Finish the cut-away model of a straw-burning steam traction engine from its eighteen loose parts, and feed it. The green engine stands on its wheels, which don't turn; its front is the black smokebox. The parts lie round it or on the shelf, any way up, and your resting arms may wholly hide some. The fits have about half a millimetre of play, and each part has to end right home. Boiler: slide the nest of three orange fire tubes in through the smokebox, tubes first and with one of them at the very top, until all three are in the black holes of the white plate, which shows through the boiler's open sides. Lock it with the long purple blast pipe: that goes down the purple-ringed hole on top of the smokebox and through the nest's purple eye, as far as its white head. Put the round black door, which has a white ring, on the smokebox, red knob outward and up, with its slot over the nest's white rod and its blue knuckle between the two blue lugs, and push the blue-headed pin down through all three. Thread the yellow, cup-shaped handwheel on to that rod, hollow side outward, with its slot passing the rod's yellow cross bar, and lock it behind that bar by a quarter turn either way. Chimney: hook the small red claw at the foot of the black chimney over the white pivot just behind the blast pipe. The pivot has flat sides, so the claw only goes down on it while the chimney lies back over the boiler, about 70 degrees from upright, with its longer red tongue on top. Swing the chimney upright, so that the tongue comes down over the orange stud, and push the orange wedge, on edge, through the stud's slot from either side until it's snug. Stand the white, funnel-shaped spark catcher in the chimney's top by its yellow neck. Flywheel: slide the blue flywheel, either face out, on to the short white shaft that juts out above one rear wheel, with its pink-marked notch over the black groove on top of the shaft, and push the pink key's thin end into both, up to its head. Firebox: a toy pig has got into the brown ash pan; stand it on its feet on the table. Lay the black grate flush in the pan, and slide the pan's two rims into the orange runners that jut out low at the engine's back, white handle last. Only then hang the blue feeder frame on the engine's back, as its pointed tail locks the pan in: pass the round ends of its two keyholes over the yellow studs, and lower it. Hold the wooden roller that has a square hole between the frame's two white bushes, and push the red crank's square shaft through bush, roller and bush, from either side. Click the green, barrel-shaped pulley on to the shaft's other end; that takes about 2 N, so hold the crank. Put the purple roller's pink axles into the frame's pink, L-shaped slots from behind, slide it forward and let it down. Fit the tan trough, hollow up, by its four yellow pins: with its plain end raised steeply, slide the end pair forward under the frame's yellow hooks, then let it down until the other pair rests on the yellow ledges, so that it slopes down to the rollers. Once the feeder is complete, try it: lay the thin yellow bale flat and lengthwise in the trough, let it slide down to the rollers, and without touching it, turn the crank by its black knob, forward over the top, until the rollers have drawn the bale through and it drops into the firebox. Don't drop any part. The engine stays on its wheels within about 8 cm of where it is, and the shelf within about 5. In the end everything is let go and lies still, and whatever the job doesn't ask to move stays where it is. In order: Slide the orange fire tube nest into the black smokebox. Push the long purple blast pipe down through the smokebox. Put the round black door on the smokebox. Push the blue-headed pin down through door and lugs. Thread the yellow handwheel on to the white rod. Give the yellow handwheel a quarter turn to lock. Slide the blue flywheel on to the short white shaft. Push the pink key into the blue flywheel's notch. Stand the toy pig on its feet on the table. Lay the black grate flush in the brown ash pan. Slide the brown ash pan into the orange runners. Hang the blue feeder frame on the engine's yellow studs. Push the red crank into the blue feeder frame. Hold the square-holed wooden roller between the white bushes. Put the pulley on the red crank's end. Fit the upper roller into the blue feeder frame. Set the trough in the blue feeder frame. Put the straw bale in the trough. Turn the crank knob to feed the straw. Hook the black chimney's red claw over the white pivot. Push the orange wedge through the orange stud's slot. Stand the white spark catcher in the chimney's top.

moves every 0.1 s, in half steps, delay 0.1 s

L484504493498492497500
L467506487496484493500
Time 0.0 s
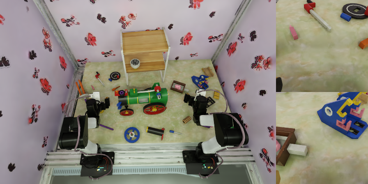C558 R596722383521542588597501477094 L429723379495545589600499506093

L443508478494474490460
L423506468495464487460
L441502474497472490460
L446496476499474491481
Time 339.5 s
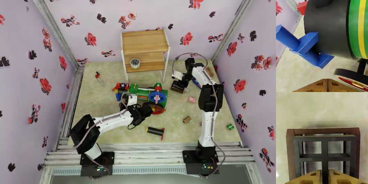C558 R572729408474595515542497591006 L473701358453542578584549524000

R494538501494498497495
R494538501494498497495
R494538501494498497495
R497534502494498497495
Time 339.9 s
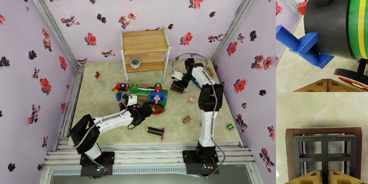C558 R572730408475596514542498591006 L473701358453542578584549524000

R499524503
R498510504
R497504502
R497502502
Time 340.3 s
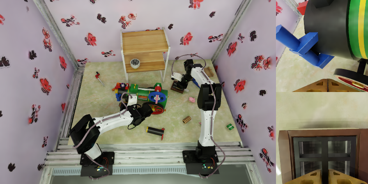C558 R572733408476596512542499591006 L473701358453542578584549524000

R498502501
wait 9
R500500500
hold
hold
hold
R505496497500500500514
R509494495500502500514
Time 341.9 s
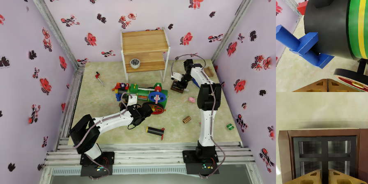C558 R572733409476596512542499591006 L473701358453542578584549524000

R508490490498502501511
R508484486496500500500
R511472480494500501500
R514462473491500501500
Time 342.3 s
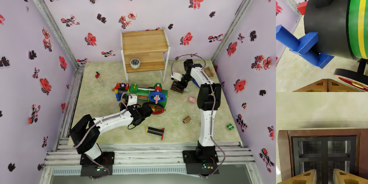C558 R572733408476596512541499591017 L473701358453542578584549524000

R520438479497502502500
R523414491504502502500
R520420495
R520432495505502501500
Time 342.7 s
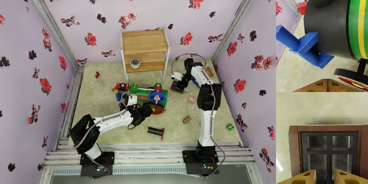C558 R572729408476597510541500591017 L473701358453542578584549524000

R519446489
R517452490
R517452493504502502500
R518452494506504503500
